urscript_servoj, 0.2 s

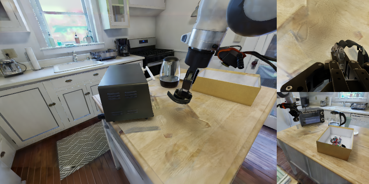R joints 12 -7 -2 -142 -1 144 -6, 494 90 167, 17 3 -99, -30 95 -2, 14. Camera 302 467 382, 71 -53 -47, -63 -78 -6
servoj([0.2090, -0.1251, -0.0307, -2.4860, -0.0164, 2.5214, -0.1052])
rq_move(215)

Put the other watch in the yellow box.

servoj([0.2042, -0.1243, -0.0371, -2.4701, -0.0158, 2.4891, -0.1189])
rq_move(255)
